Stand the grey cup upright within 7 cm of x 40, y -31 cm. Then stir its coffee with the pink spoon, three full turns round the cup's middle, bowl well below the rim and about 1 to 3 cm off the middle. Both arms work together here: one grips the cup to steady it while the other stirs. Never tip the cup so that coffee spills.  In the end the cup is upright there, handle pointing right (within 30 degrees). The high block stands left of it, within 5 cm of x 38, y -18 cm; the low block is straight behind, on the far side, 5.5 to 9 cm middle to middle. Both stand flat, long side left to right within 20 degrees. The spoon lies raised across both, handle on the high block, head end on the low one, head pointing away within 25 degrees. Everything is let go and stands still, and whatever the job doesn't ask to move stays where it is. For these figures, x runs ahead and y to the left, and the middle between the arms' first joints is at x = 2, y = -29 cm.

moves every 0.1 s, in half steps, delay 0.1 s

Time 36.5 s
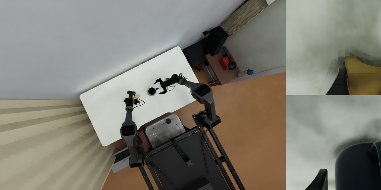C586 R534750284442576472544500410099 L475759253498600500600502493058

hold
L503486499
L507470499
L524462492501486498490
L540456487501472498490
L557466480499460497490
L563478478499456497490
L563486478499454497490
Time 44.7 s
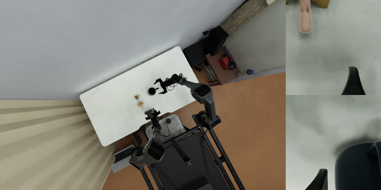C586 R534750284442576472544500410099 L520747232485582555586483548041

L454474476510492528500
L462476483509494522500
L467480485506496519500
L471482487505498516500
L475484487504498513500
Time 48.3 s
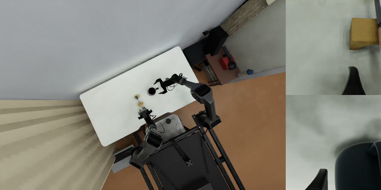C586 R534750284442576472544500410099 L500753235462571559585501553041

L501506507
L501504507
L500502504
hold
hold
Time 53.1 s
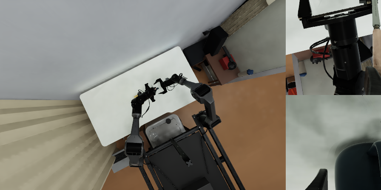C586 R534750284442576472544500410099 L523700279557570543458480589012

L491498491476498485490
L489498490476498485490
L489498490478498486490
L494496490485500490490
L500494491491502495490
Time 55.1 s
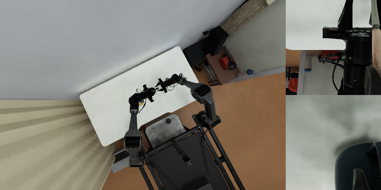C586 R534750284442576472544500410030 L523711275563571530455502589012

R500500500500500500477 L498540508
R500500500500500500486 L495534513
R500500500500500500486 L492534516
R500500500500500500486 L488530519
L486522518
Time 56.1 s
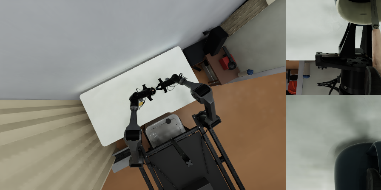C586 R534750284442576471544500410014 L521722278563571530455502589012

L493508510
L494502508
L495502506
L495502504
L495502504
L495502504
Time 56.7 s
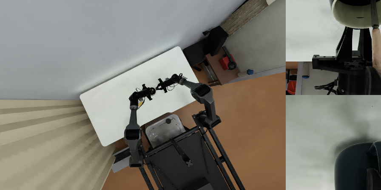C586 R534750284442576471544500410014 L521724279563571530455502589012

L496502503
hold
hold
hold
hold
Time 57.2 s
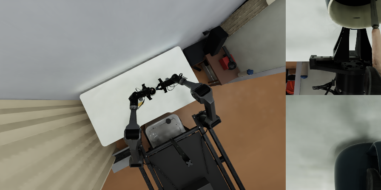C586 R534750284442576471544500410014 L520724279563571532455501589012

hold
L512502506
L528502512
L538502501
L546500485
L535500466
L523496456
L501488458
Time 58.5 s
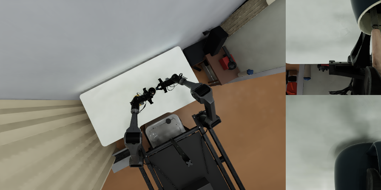C586 R534750284442576471544500410014 L521725271562571532454501589012

L476488530
L490494537
L511498535
L525498531496504500490
L541500517496504500490
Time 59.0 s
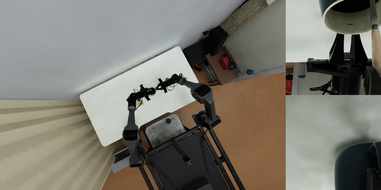C586 R534750284442576471544500410014 L517724279562570534453499588012

L554500505496504500490
L556500488
L550500476
L533502463
L520494456
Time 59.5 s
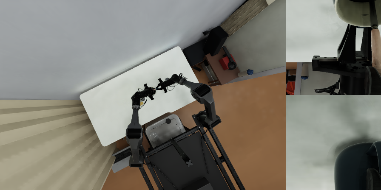C586 R534750284442576471544500410014 L525725279563571531454502589011

L501488458
L486488461
L471488474
L461490484
L458492503
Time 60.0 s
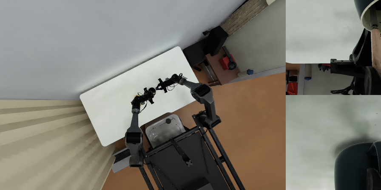C586 R534750284442576471545500410014 L523725271562572531454501589011

L460490516
L476488530
L488494537
L511498535
L525500531
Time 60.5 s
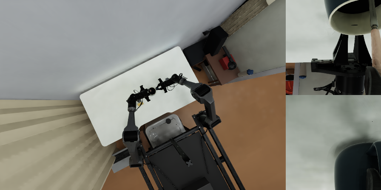C586 R534750284442576471545500410014 L516724278562571534453499588011

L540500518
L554500505496504498490
L556500486
L551500475
L534500464
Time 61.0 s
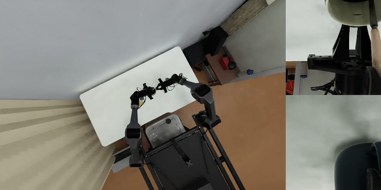C586 R534750284442576471545500410014 L523725280563571532454501589011

L522492457
L501488458
L486488461
L471490474
L462490483
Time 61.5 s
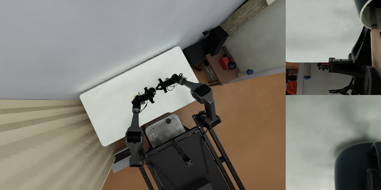C586 R534750284442576471545500410014 L525725272563571531454501589011

L459490501
L461488514
L476488530
L488494537
L511498535496504500490
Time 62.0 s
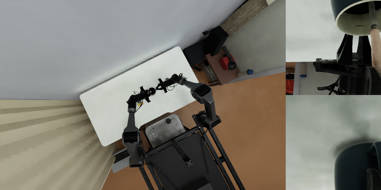C586 R534750284442576471545500411014 L517724276563570534453499588011

L527500532496504500490
L542500519496504500490
L554500505496504500490
L555500485
L551500475
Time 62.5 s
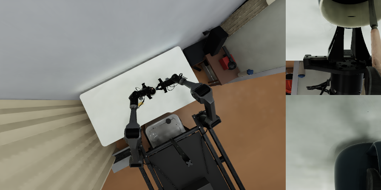C586 R534750284442576471545500411014 L522724281563570532454501589011

L533500461
L522494457
L496476469
L475464483
L471432499
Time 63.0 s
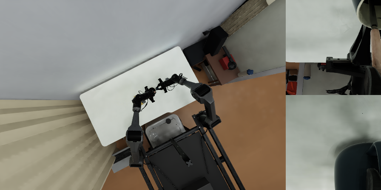C586 R534750284442576471545500411014 L526725274563571531454502589011

L474406507
L488380505
L498364504
L504400497
L504444493
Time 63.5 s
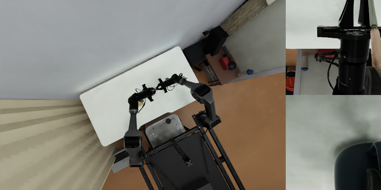C586 R534750284442576471545500411014 L521706277563570533454501589011

L505482491
L505494491
L505494494
L505494494
L505492496
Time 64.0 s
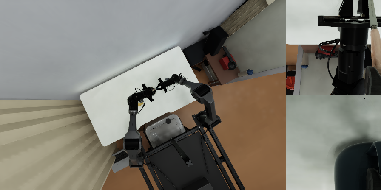C586 R534750284442576471545500411014 L521703276563571532454501589011

L504492497
L503492499
L502494501
hold
hold
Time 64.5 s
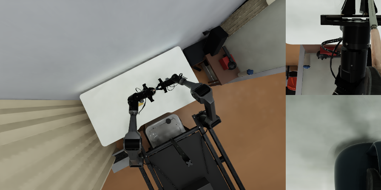C586 R534750284442576471545500411014 L522702276563571531455501589011

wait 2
R500500500500500500536 L496504498512506511490
R500500500500500500536 L495506497524510519490
R500500500500500500528 L490510497535514529490
R500500500500500500509 L486514497538516531490
R515476510 L482514495537516533490
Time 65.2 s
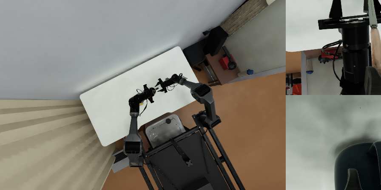C586 R534750284442576471545500411049 L522701275559573536460488591011

R532452521 L480514494535516533490
R534450522 L486510497525510526490
R544440525 L486510497522510523490
R549436523 L487512495519510523490
R557430520 L483514494521512524490
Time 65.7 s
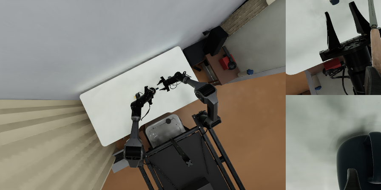C586 R538744287442576472544500410049 L520702274551574544472466590011

R543444517 L487512495515508519490
R527466509 L483516494519510525490
R511484501 L480518490522512532490
R505492498 L476524485526518538490
R504492500 L472526484526520542490
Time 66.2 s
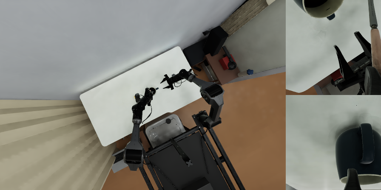C586 R545736290442576471544500410049 L518704271543576549487451586011

R504492502 L471530483525522544490
R504492502 L469532482525522544490
R504492502 L467536481522522545490
R502494501 L468536479519522546490
R501496503 L468538479517520545490
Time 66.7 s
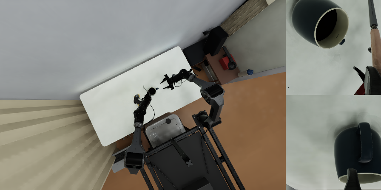C586 R545735290442576471545500410049 L513709267530578555516439578011

L467540476517522547490
L464542475514524548490
L464544475511524548490
L464544473509524548490
L465546471509524548490
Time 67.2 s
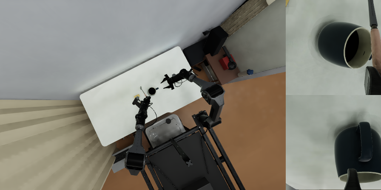C586 R545734290442576471545500410049 L509717261517580558545442567011

L465550468507526548490
L465554468504528549490
L464558466500528547490
L465560464498528548490
L463560463498526548490
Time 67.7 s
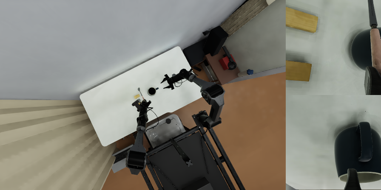C586 R545734290442576471545500410049 L504725255504581559573457554011

L462560460496526547490
L462560460496526547490
L462560460494526546490
L462562460494528546490
L464564461495528545490
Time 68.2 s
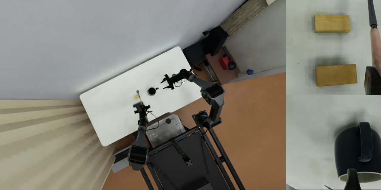C586 R545734290442576471545500410049 L498735248492582557590482539011

L473548470497522532490
L483546480498514521490
L488546487500508513490
L490548488499506511490
L492544489499504506490
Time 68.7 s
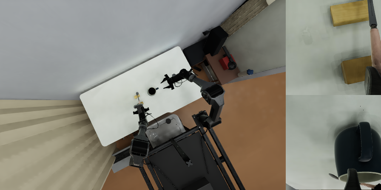C586 R545734290442576471545500410049 L495744244485581557596497528011

L493536492499504506490
L492530494
L491526495
L493524496
L492524498
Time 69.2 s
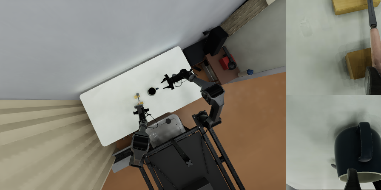C586 R545734290442576471545500410049 L495750242485582556597500526011

L491522500503502504490
L491516500
L491510500
L492508498
L490508497
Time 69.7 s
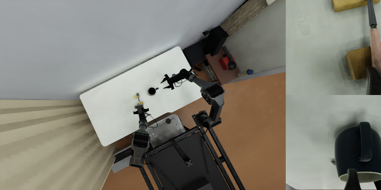C586 R545734290442576471545500410049 L495752242486581557597500525011

L490508497
L490508497
L493506496
L495504497
L497504496
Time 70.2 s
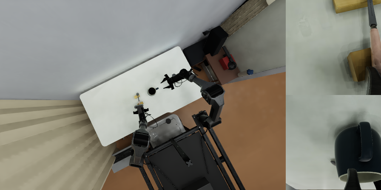C586 R545734290442576471545500410049 L495753242485580558597501525011

L497504496
L500504496
L500504496
L500502496
L500502496
L500502496
L500502496
L500502496
L500502496
hold
L500502496
L502502492
L501502494
L500500496
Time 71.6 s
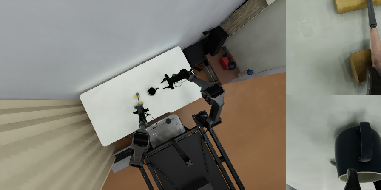C586 R545734290442576471545500410049 L494753242484580558597501525011

hold
hold
L501500498500500500525
L501500498500500500525
L501500498500500500519
L503498504
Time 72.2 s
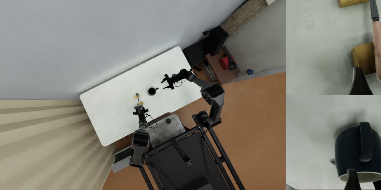C586 R545734290442576471545500410049 L494754241484581557597501525034

L503496508
L501496507
L502496505
L504478500
L506460496501500503500
L509434482
L509416469
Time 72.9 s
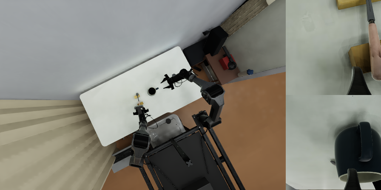C586 R545734290442576471545500410049 L495750240484581557597501525035

L510402449
L515396436500500500500
L509428451
L505464473
L499490488
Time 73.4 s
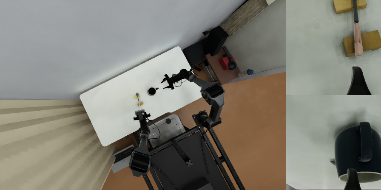C586 R545734290442576471545500410049 L497733232484580558597501526035

L501496494
L500496496
L502496496
hold
hold
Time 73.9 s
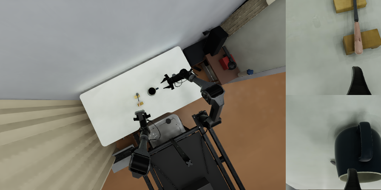C586 R545734290442576471545500410049 L497732231484580557597501526035

hold
hold
hold
hold
hold
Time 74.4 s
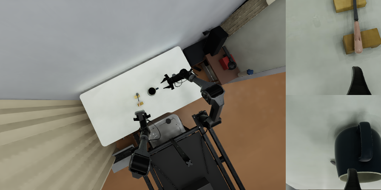C586 R545734290442576471545500410049 L497732231484580557597501525035

hold
hold
hold
hold
hold
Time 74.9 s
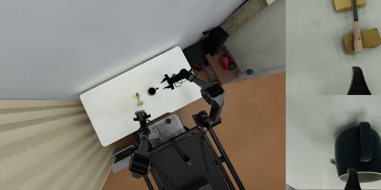C586 R545734290442576471545500410049 L497732231484580557597501525035

hold
hold
hold
hold
hold
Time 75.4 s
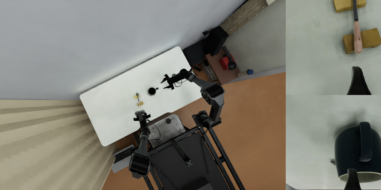C586 R545734290442576471545500410049 L497732231484580557597501525035

done
